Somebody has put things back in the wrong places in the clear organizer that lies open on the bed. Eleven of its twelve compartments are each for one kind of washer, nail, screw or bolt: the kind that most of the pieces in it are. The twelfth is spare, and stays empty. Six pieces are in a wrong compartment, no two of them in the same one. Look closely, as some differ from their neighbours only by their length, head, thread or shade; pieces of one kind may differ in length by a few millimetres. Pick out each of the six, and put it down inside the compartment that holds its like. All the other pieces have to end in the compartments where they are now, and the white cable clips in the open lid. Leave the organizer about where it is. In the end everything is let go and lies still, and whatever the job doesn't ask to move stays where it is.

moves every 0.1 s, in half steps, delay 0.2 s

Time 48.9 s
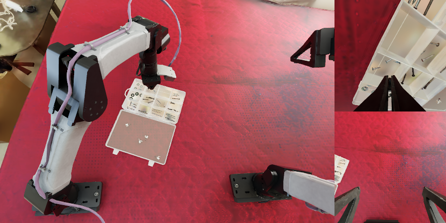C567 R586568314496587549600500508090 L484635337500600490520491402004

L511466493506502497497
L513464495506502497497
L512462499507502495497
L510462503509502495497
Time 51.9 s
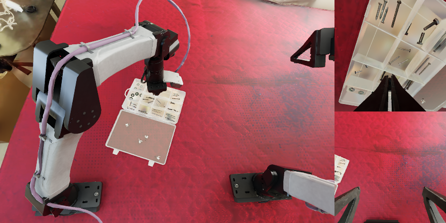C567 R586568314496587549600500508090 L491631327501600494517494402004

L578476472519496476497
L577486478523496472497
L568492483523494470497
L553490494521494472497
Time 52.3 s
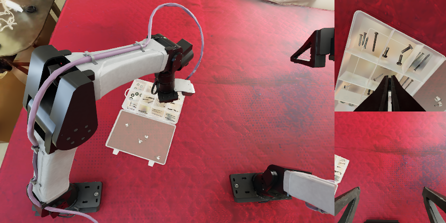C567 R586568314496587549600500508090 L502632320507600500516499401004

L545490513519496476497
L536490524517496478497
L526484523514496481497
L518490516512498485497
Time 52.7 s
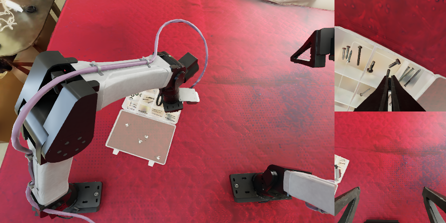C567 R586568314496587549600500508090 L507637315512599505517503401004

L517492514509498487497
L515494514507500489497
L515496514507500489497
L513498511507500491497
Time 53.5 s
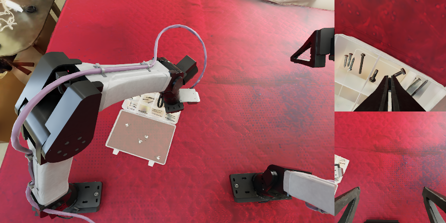C567 R586568314496587549600500508090 L508640317516598509518506402004

L509502507503500494507
L507500507503500494500
L508500505503500494500
L508500505503500494500
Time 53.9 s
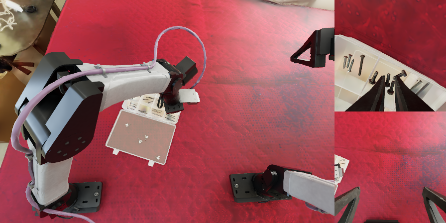C567 R586568314496587549600500508090 L508641317517598509518506402012

L508500505503500494500
L506500505
L504498502
L504498502
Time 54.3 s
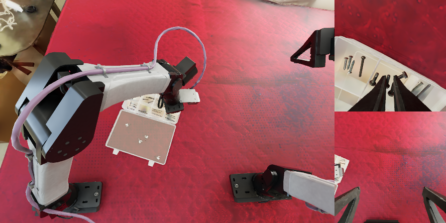C567 R586568314496587549600500508090 L509641317517598510518507402010

L502498500
hold
hold
L500496498
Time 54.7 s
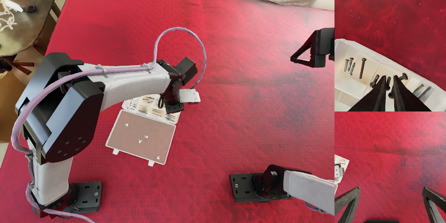C567 R586568314496587549600500508090 L510641318519598511518507402010

L498496498
L498496498
L498498498
L498498498
L498496498
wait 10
R490528503496486496460 L500476500
R479556504491472491460 L500454502
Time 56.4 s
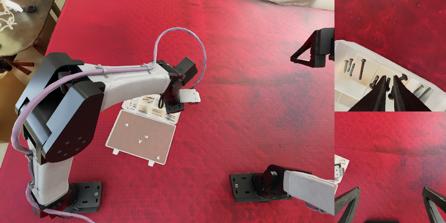C567 R586568314496587549600500508090 L510641318519598510518507402010

R463576506489462489460 L502430504
R451574511489456487460 L509410511504500496500
R460548514497464490469 L511420511505500494500
R462540516499470490488 L479440506
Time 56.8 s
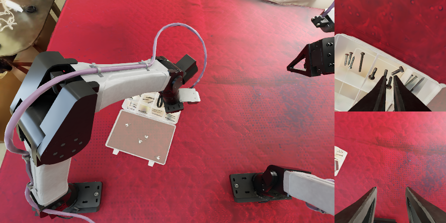C567 R582577313493591542598498519032 L508637316517598508518505402010

R458544517497472490500 L446462500
R448554516493468489500 L422470497
R444558516491468489500 L413470504
R444558516491470487500 L417470507
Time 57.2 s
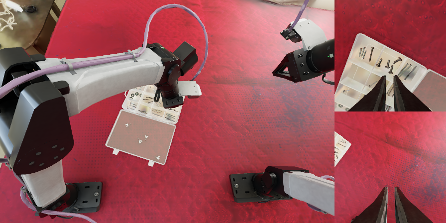C567 R576583314490591539594495534010 L507628316519598509518506402010

R442556516493470487500 L423472504504504498500
R438556517493470489500 L423472502504504498500
R436556517493470489500 L423474502504506498500
R434556517493470489500 L423474502504506498500
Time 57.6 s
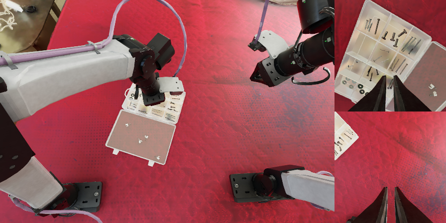C567 R564592317488594532585494552010 L490622316519598509520506402010

R432554515493470487500 L421474501502506498500
R432554515491472487500 L422476499502506498500
R432552515491472487500 L420476499502506500500
R432548519493472489500 L420478497500506500500
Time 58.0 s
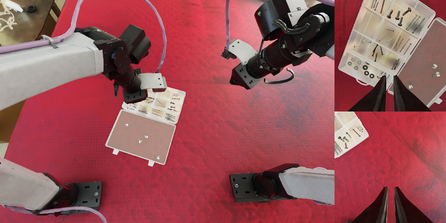C567 R553600319487596525575493566010 L477617316519598511521506402010

R431538523497470492500 L420478497500508500500
R429534522497470492500 L420478495500508500500
R431534521495468489500 L418478493500508500500
R432536519495468489500 L420478491500508500500
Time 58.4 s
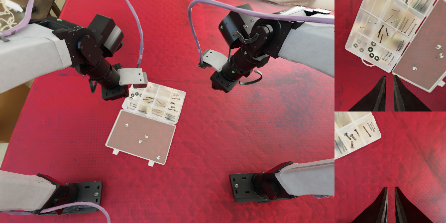C567 R541609320489598517564494577010 L463612316519597511522507403010

R436538515493468489500 L420480491498508500500
R440538512493468489500 L420480491498510500500
R445538510491466489500 L420480491498510500500
R449536506491466489500 L422476493500510498500
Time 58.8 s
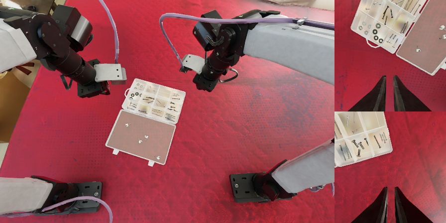C567 R530615324490599512551494586010 L448607315519597512522507403010

R455538503489466487500 L424470496502510498500
R462540498487466487500 L424466500502510498500
R466540494487468487500 L427464502504510498500
R481530490489476487500 L452474501502510498500
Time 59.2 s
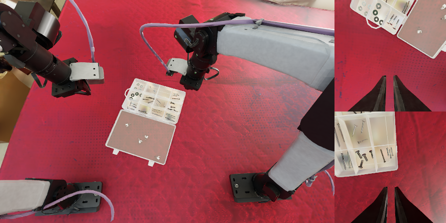C567 R520621327491599509537495593010 L434605313519598510522506403010

R491530489489478489500 L460480500502510498500
R495530489489478489500 L464482500500510498500
R497532492489480489500 L461482504502508498500
R497534490491480489500 L463484506
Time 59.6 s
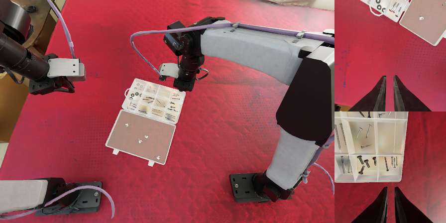C567 R516625328494600505526497596010 L425601313519598510521506402010

R499530488491482489500 L473492503500506498500
R499522488493484491500 L479494504498506498500
R499520490493488491500 L481498506
R499520490493488491500 L481498508
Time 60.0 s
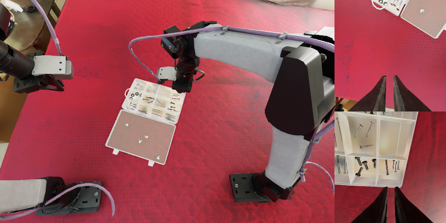C567 R515629328496600503519498598010 L419598313519598512520508402010

R499518490493490491500 L485502508
R503522488493492493500 L491504509
R506524487493494493500 L497506510
R506520487493496493500 L499506510
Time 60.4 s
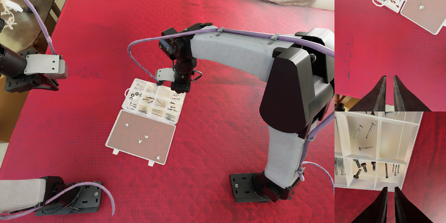C567 R514631329497600502514498599010 L416596312519598511519508402010

R508520487493496493500 L499508512
R508520487493496493500 L497508512
R508518487493496493500 L497506510
R508518487493496493500 L497502506
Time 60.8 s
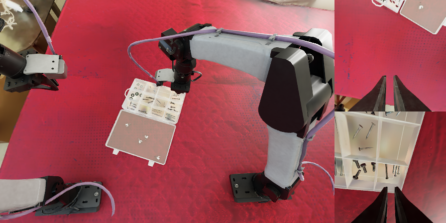C567 R514631329497600502514498599010 L416597312519598511518507402010

R508518487493496493500 L500498504
R506514487495498493500
R505508489496498496500
R503502492
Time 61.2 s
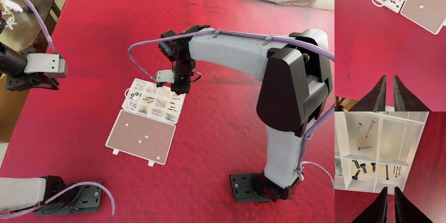C567 R514633328498600501513500599010 L416597313520597510518507402010

R505500494
R504500496
R504500496
hold
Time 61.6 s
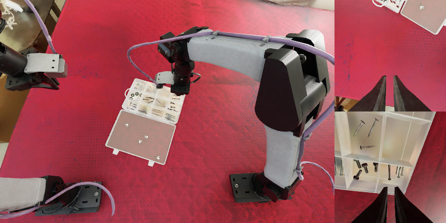C567 R514634327499600500512501599010 L416597313520597510518507402010

hold
hold
hold
hold
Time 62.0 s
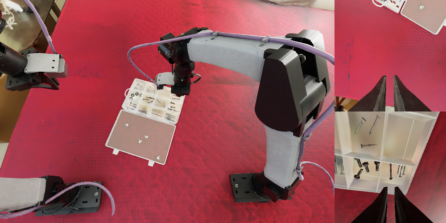C567 R515634327500600499512501599010 L416597313520597510518507402010

R494508501
R488520503
R488532503
R488540503
R494538501
R493534505
R493528507
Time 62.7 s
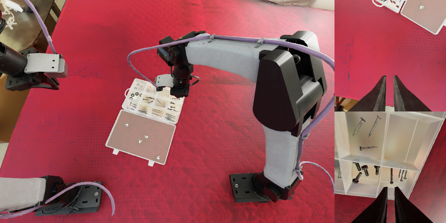C567 R514636326500600499511501599010 L416597313520597510518507402010

R493528507
R494526503
R496526504
R494526503
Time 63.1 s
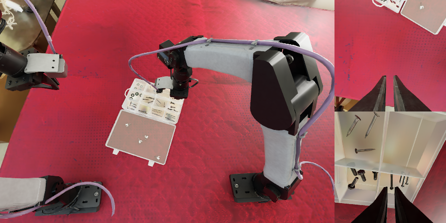C567 R514640326500600499511501599010 L416597313520597510518507402010

R496528504
R496524504
R496518504
R496512504
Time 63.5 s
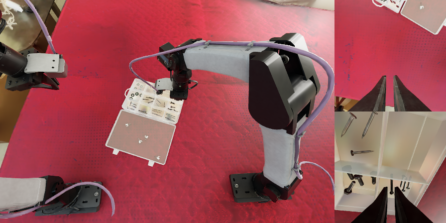C567 R514642326500600499511501599010 L416597313520597510518507402010

R496510504
R496510504
R496510502
R496510502
R496506502
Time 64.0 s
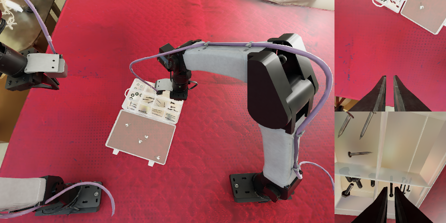C567 R514643327500600499511501599010 L416597313520597510518507402010

R496504502
R498504502
R496504502
R496504502
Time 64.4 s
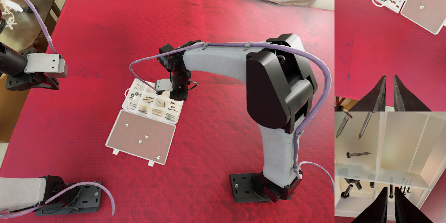C567 R514644327500600499511501599010 L416597313520597510518507402010

R498504502
R498504502
R498502500498498500490
R498500500498498500490
hold
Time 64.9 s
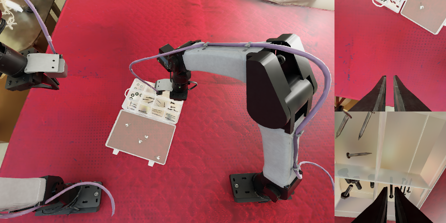C567 R514644327500600499512501599006 L416597313520597510518507402010

hold
R500478500
R500458502
R498430500
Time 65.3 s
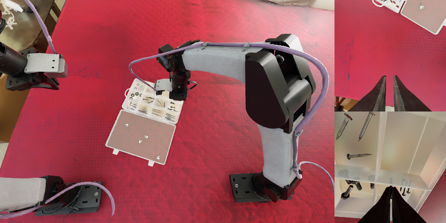C567 R513644327500600499512501599003 L416597313520597510518507402010

R500404498
R497418494
R495436487
R492454483
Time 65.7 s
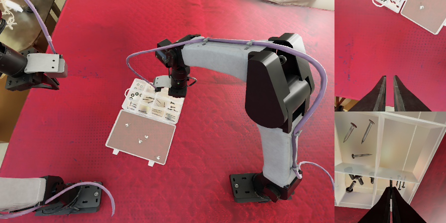C567 R512639328501600499512501599003 L416597313520597510518507402010

R492460485
R495458493
R498460498
R502460500
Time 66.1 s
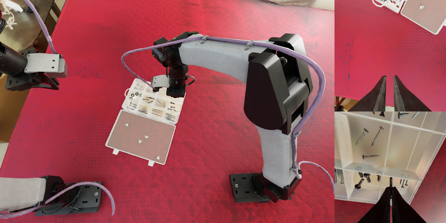C567 R511637326502600498510502599003 L416597313520597510518507402010

R502462500
R502462500
R500464502
R500466502504502504498
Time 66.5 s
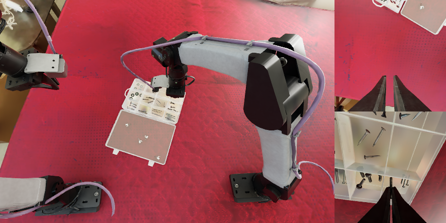C567 R511637326502600497511503599003 L416597313520597510518507402010

R498472504506502505498
R500484504
hold
R502508498
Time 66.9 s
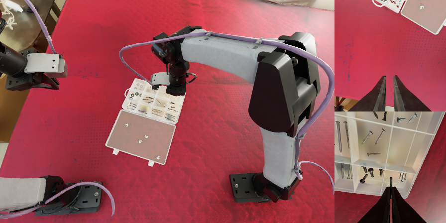C567 R511633326501600499511501599003 L416597313520597510518507402010

R500510498
R500508498
R502508498
R502508498
R502508498
R502508498
R502508498
R500506500
R500504500
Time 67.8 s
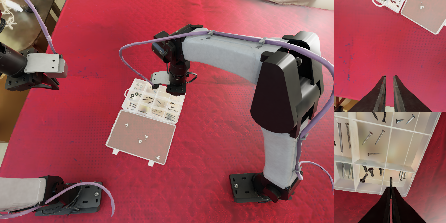C567 R511632326500600500511500599002 L416597313520597510518507402010

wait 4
R479484492500502502498
R456464481502504504498
R431464472502506504498
R413474464501506506498
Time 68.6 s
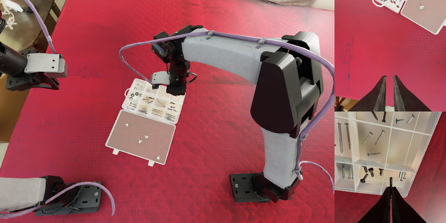C567 R510631326500600500512500599002 L416597313520597510518507402010

R416494460500508504498
R422510459496510502498
R424514463498512500498
R421510467500512502498
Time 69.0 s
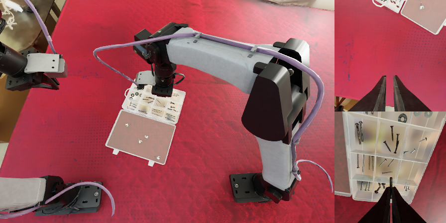C567 R496626321496600503513497599002 L416597313520597510518507402010

R425520468502512504498
R439530471502512504498
R456534481500512502498
R470538497502510502498
